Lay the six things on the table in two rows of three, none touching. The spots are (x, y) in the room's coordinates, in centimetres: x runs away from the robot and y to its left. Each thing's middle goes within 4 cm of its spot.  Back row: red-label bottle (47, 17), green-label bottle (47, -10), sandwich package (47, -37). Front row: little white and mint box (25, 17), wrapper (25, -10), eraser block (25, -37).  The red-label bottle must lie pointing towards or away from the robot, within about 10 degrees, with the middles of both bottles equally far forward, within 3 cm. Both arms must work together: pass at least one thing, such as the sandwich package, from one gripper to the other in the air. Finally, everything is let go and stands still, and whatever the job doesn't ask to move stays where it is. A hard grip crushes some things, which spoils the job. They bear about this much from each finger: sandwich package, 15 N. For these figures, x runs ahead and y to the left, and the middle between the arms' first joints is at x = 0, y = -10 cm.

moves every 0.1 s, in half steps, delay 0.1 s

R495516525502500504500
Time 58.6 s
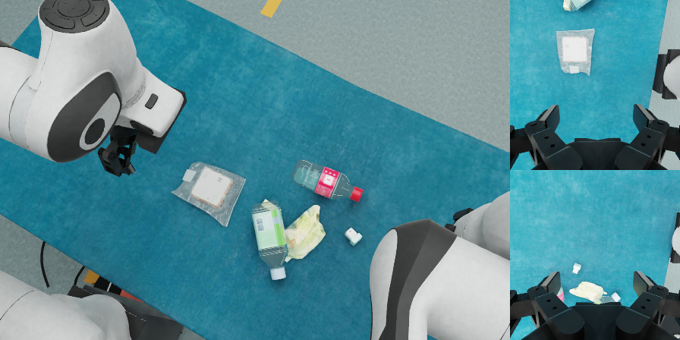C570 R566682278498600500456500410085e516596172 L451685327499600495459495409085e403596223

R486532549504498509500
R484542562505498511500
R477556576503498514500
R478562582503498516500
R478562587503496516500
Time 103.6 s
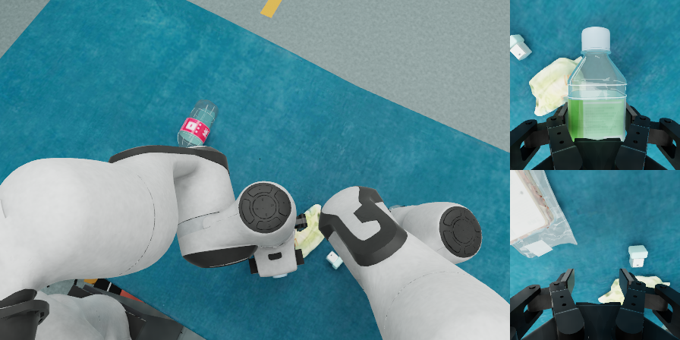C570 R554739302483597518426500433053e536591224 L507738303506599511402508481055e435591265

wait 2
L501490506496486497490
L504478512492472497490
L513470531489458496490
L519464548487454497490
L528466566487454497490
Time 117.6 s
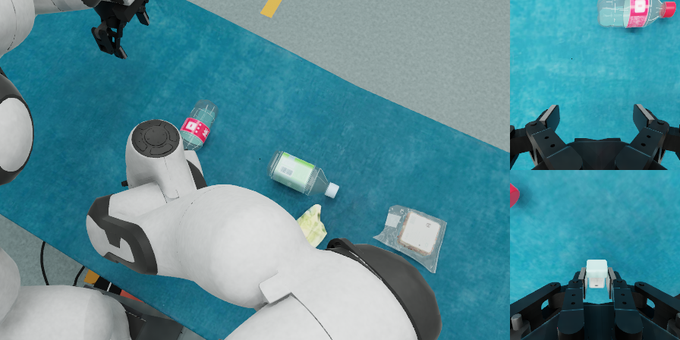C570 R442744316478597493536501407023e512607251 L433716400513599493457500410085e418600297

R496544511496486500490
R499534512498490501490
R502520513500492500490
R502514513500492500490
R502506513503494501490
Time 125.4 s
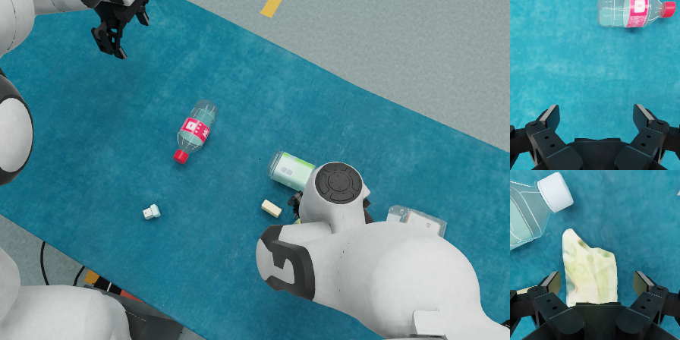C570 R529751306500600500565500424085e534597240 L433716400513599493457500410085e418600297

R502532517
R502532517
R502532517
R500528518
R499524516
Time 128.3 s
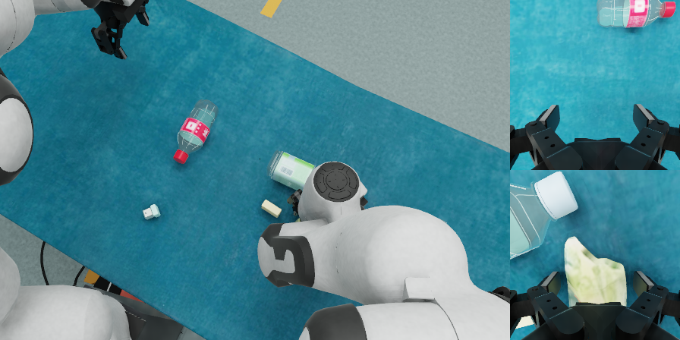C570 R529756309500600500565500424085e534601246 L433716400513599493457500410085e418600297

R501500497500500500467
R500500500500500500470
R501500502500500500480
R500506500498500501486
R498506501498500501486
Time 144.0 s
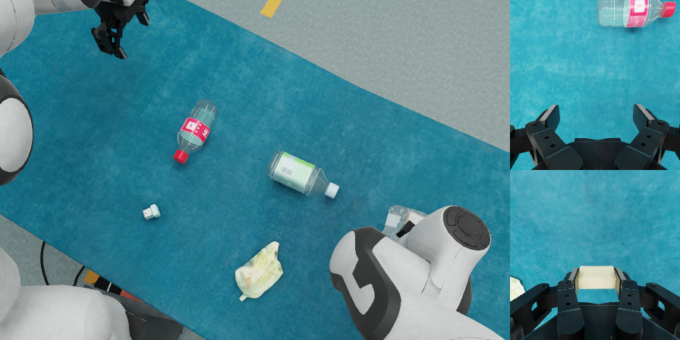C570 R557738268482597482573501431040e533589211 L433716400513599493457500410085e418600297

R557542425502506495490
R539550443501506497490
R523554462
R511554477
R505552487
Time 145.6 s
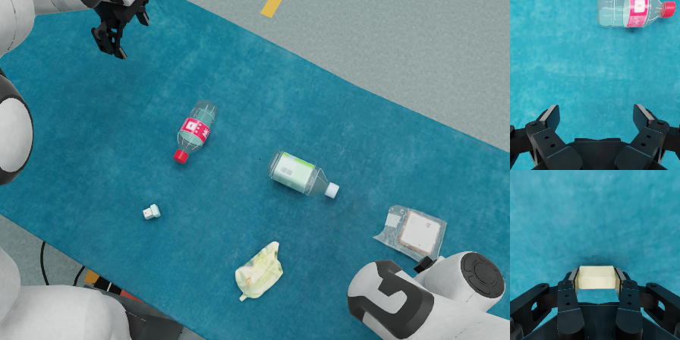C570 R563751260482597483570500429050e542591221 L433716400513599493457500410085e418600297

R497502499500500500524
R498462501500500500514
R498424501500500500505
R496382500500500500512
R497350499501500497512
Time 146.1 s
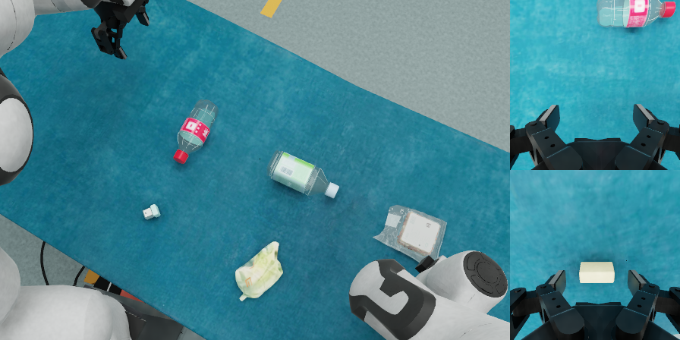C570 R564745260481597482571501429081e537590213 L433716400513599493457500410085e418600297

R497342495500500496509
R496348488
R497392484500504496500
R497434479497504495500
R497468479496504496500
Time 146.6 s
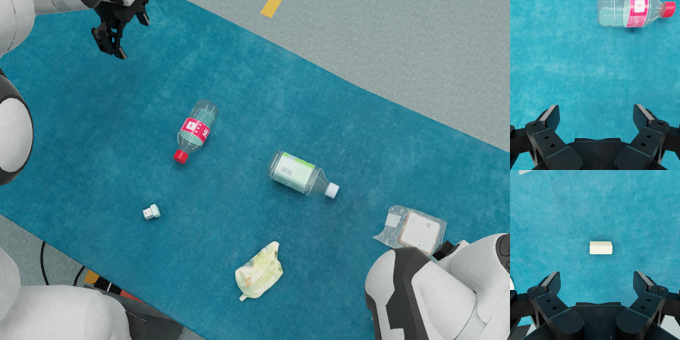C570 R564724262482597485571503430085e525589195 L433716400513599493457500410085e418600297

R495488476494504496500
R495496476495504498500
R496496478495504498500
R497494481495504498500
R498492487
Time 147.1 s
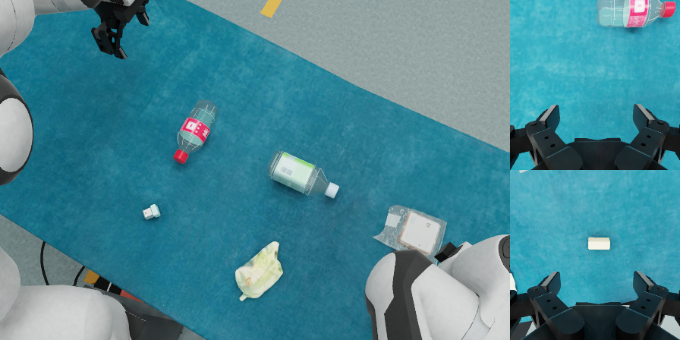C570 R563724260482597483570501429085e523589191 L433716400513599493457500410085e418600297

R501492493
R501496497
hold
hold
hold
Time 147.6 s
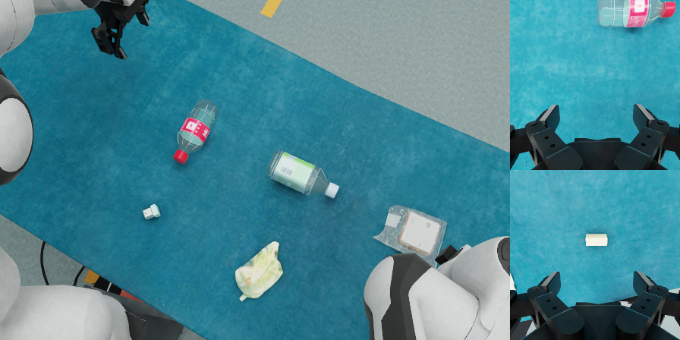C570 R563723259483597483570500428085e522590190 L433716400513599493457500410085e418600297

hold
hold
hold
hold
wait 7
R502500504
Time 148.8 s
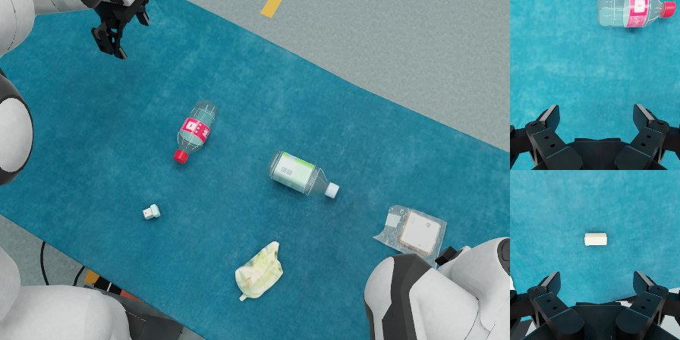C570 R563723259482597482570500428085e522590190 L433716400513599493457500410085e418600297

done
